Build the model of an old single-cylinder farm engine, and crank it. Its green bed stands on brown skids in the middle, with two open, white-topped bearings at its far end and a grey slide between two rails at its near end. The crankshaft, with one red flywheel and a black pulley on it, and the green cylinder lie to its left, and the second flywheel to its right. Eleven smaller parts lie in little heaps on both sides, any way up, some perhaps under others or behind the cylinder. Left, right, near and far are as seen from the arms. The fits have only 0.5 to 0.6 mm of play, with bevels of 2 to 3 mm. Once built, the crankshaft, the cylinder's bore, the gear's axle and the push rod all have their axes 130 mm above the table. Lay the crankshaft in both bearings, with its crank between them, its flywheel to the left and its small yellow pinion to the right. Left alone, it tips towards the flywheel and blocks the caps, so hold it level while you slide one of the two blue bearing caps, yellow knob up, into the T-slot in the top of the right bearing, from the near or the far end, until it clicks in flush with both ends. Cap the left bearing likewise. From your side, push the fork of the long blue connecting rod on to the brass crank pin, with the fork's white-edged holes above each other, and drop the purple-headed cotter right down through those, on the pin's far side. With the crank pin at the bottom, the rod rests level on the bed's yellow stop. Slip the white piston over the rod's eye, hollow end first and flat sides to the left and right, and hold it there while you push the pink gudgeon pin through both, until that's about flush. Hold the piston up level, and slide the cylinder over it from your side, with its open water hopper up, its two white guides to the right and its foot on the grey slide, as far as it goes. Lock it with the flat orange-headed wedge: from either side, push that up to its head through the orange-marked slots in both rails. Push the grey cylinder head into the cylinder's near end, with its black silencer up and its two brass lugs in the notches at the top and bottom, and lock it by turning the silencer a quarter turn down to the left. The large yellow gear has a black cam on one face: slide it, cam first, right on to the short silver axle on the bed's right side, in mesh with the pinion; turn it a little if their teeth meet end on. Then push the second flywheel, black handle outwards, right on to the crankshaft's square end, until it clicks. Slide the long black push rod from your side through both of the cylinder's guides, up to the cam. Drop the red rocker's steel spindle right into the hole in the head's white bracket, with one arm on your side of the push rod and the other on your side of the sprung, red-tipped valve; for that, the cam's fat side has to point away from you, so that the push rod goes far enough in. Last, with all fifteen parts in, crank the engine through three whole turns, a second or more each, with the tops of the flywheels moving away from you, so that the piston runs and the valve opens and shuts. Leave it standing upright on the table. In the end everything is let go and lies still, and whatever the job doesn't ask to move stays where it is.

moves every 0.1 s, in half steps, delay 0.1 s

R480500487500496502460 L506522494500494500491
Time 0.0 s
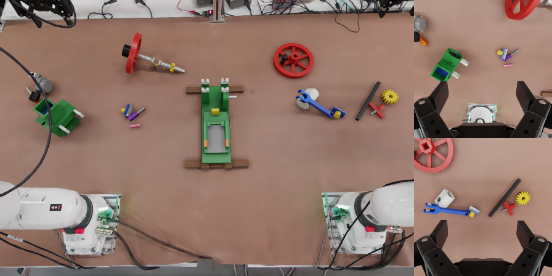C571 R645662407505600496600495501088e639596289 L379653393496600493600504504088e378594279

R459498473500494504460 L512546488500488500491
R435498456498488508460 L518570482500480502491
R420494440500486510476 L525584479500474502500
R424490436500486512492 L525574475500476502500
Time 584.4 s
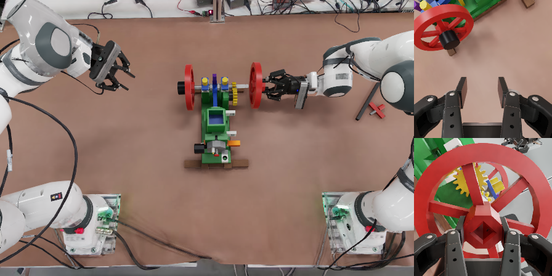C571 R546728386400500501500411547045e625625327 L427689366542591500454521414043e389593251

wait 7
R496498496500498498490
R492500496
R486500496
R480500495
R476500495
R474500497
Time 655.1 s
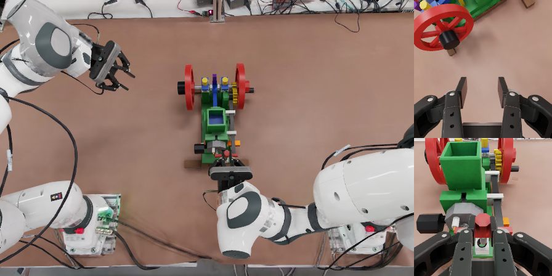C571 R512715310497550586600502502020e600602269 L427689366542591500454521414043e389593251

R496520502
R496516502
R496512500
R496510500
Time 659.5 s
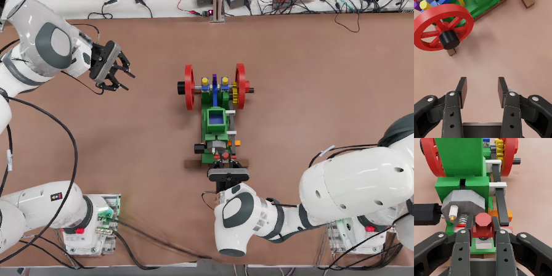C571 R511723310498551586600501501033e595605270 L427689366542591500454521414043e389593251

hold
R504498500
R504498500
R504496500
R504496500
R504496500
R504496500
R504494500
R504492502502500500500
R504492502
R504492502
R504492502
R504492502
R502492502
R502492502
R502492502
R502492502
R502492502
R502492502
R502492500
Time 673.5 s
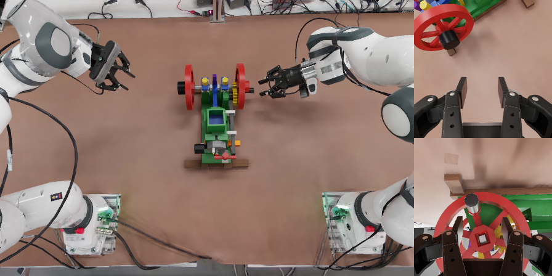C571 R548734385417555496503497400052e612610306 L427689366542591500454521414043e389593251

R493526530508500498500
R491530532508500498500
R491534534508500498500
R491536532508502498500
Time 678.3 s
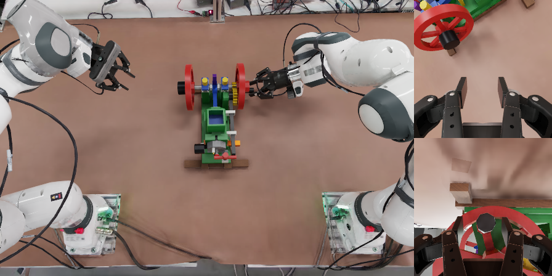C571 R538745390417555499503502400052e605619313 L427689366542591500454521414043e389593251

R496512506
R498502504
R500494502
R502490500
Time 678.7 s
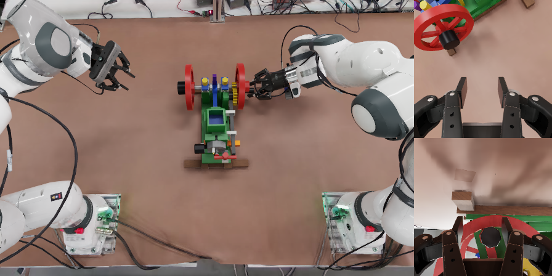C571 R537748392417556499503502400052e603621314 L427689366542591500454521414043e389593251

R502490498
R502490498
R502490496
R502490496
R504490496
R504490496
R504490496
R502490496
R502490496
R502490496
R502490496
R502490496
R502490496
R502490496
R502492496
R504494494
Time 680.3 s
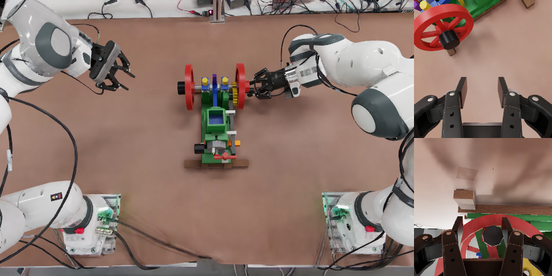C571 R537747392417555499503503400052e603621314 L427689366542591500454521414043e389593251

R504496494
R504498492
R504498494
R504500494
R506496490
R506494486498502498500
R508490482
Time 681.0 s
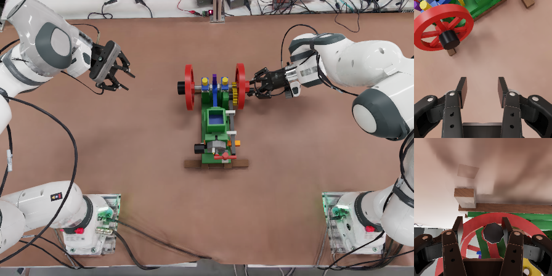C571 R537747392417556500503503400052e604620314 L427689366542591500454521414043e389593251

R509488480496502498500
R507486478
R505486476494500498500
R505492478494500498500
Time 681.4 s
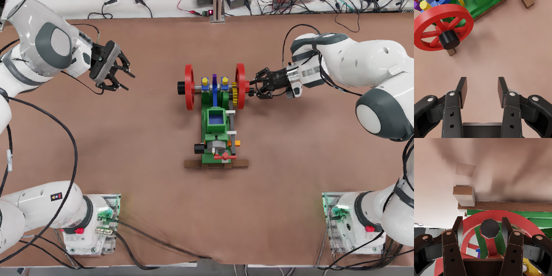C571 R538745391417555500502503400052e604619313 L427689366542591500454521414043e389593251

R502496482
R502500484
R502500486
R502500488
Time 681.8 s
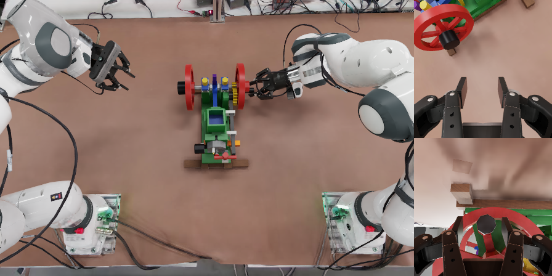C571 R538744390417555500501502400052e605618312 L427689366542591500454521414043e389593251

R502500488
R502500488
R502500488
R502500488
R502500490
R502500492
R502500494
R502500496
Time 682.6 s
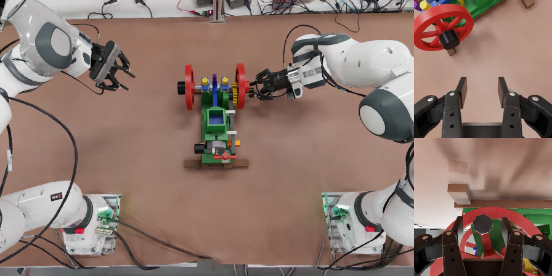C571 R538744389417556500501501400052e605617312 L427689366542591500454521414043e389593251

R502502496
R502502496
R502502496
R502502498
hold
R502500498500498500460
R502500500500498500460
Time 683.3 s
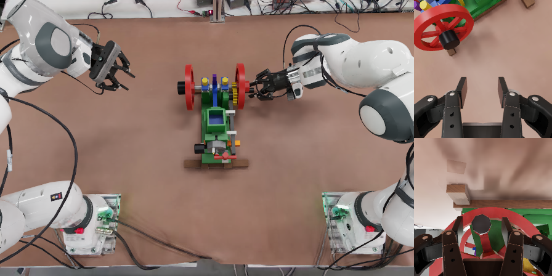C571 R538744389417556499501501400051e605617312 L427689366542591500454521414043e389593251

R502500500500498500460
R502500500500498500466
R502500500500498500476
R502500500500498500476
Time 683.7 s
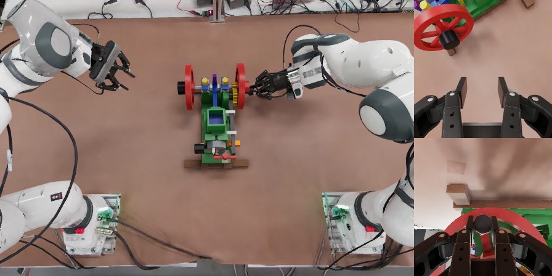C571 R538744389417556499501501400024e605617312 L427689366542591500454521414043e389593251

R502500500500498500476
hold
hold
hold
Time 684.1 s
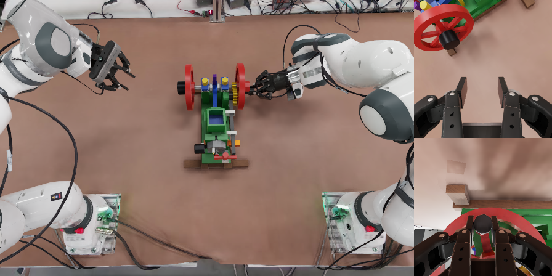C571 R539744388417556499502501400024e605617312 L427689366542591500454521414043e389593251

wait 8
R498502488
R497506476
R497504454
R498500436
R498488420
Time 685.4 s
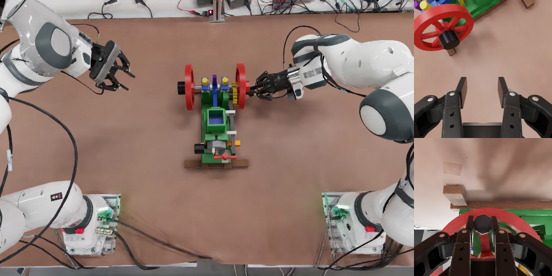C571 R539745386417556497503499400024e606616311 L427689366542591500454521414043e389593251

R498474410
R498456412
R498440418506502500490
R498424432508502500490
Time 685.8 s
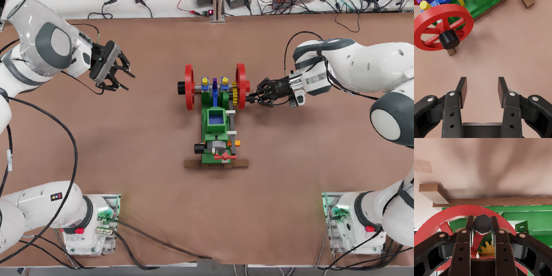C571 R539740375417556496503497400024e609610304 L427689366542591500454521414043e389593251

R497412446508502500490
R497404466506502500490
R496398482
R496398506
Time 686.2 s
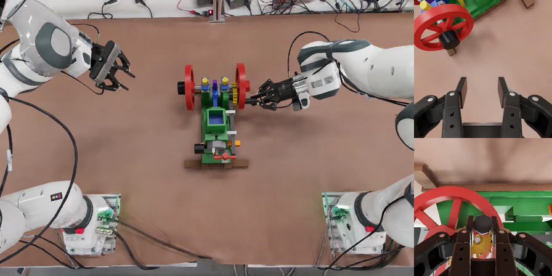C571 R539731370418556496503498400024e614604298 L427689366542591500454521414043e389593251

R495400524506504500490
R495412546506504500490
R494422562506504502490
R494442576
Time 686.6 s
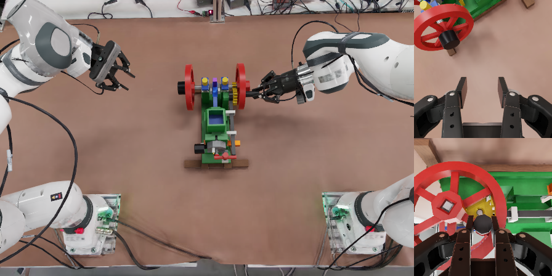C571 R539718374417556497503499400024e619600293 L427689366542591500454521414043e389593251

R494458584
R492478592
R491496598
R491518602
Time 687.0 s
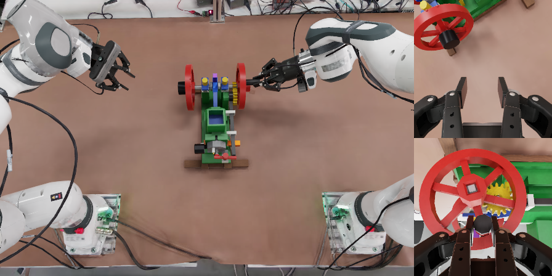C571 R539714383417556498502500400024e619602296 L427689366542591500454521414043e389593251

R491534604
R489554596
R490572588
R490590572
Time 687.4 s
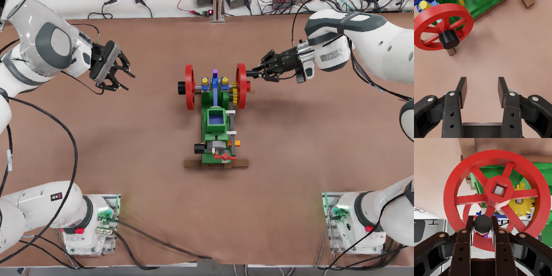C571 R539717394417555498503500400024e615607303 L427689366542591500454521414043e389593251

R491604556
R489612534
R490618512
R488614486
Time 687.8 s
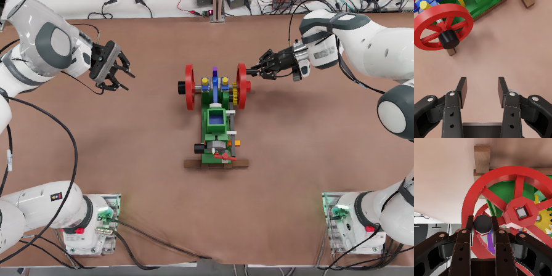C571 R540727400417556499501499400024e610613310 L427689366542591500454521414043e389593251

R487608466
R487594444
R488578430
R488552420
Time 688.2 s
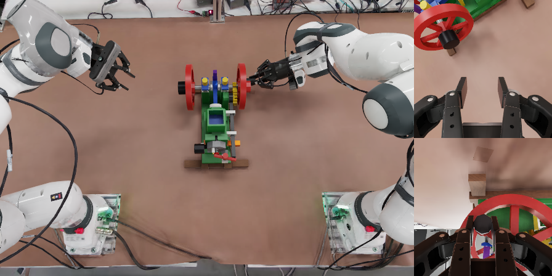C571 R540741395418556497502498400024e608618314 L427689366542591500454521414043e389593251

R490530418506500502490
R492508418506502500490
R496494414508504498490
R496476412508504498490
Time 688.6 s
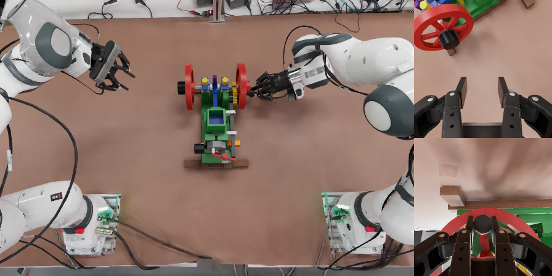C571 R539745384417555496503497400024e608616312 L427689366542591500454521414043e389593251

R496460410508502498490
R496446420508502500490
R494436432508502500490
R493438450508502502490
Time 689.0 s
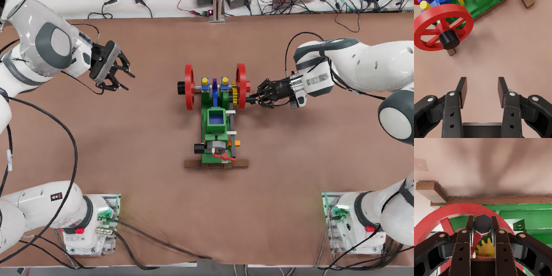C571 R540739374418556496503497400024e611609305 L427689366542591500454521414043e389593251

R493442464508502502490
R493458478506502502490
R492472486
R492482490
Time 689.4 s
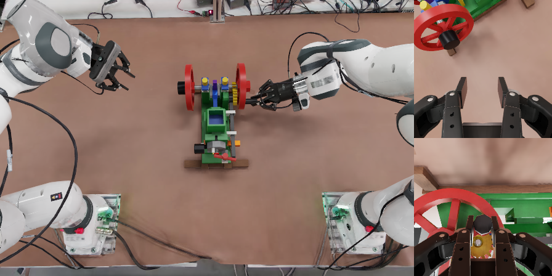C571 R540734371417556497503499400024e614606301 L427689366542591500454521414043e389593251

R492488494
R492488494
R492488494
R492488494
R492488494
R492488494
R492488494
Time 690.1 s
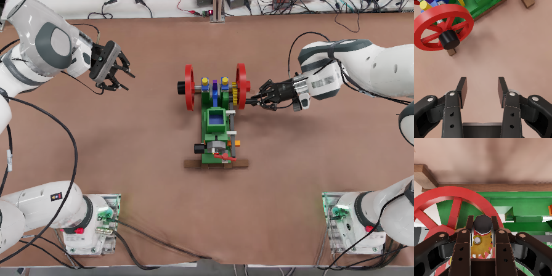C571 R540734371417556497502499400024e614605300 L427689366542591500454521414043e389593251

R492490494
R494492494
R494496498
R494500498
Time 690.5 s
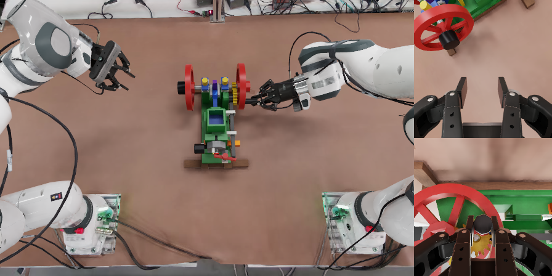C571 R540733370417556498502500400024e615604299 L427689366542591500454521414043e389593251

R494502500
R494502500
R494502500
R494502500
R494502500
R494502500
R494502500
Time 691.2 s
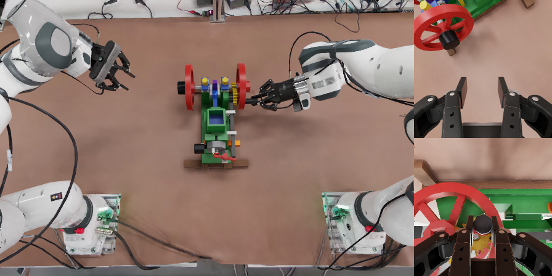C571 R539733370417556499502500400024e615604299 L427689366542591500454521414043e389593251

R494502500
R494502500
R496502500
R496488498
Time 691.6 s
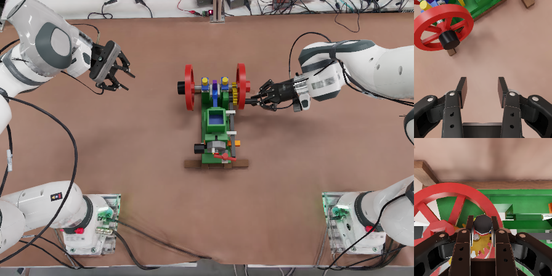C571 R539733370417556499501500400024e615604298 L427689366542591500454521414043e389593251

R496476496
R496454498
R496436500
R496416514
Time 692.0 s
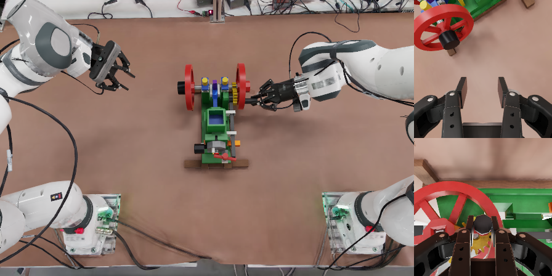C571 R539730370417556500502502400024e617602296 L427689366542591500454521414043e389593251

R495406526
R497408546
R498416562
R498434578
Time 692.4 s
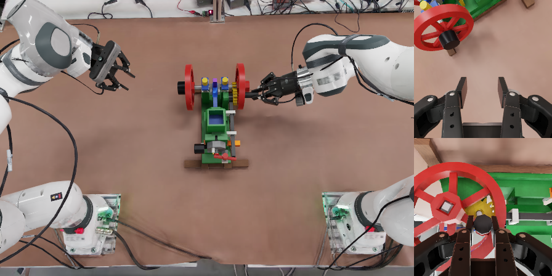C571 R539719373417556500502503400024e620600293 L427689366542591500454521414043e389593251

R500452586
R500474592494500500490
R499494600492500500490
R499514606492500500490
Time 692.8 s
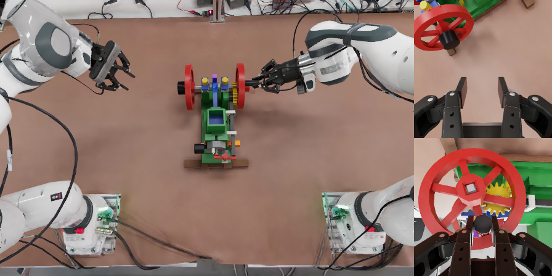C571 R538713382417556501501504400024e620601295 L427689366542591500454521414043e389593251

R499530610492500500490
R499554602492498498490
R497572594492498498490
R498590576492498496490
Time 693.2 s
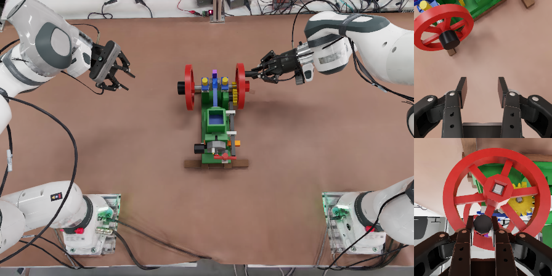C571 R538716393416554501501504400024e617606302 L427689366542591500454521414043e389593251

R498604562492498496490
R499614538494498496490
R500622518494498496490
R500622494494498498490
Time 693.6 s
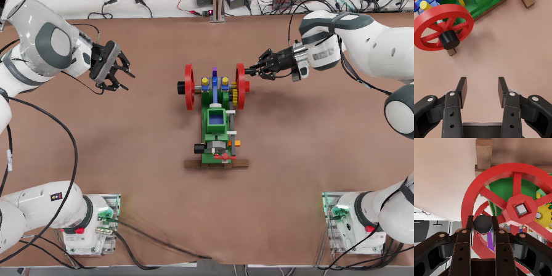C571 R538725400417555502500503400024e613612310 L427689366542591500454521414043e389593251

R499620472494496498490
R499610448494496498490
R500598428494494498490
R500576412494494498490
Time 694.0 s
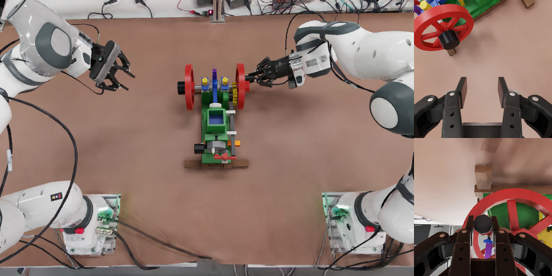C571 R539739397417556502500503400024e610616314 L427689366542591500454521414043e389593251

R501552404494496498490
R501524406
R502502408
R504482410
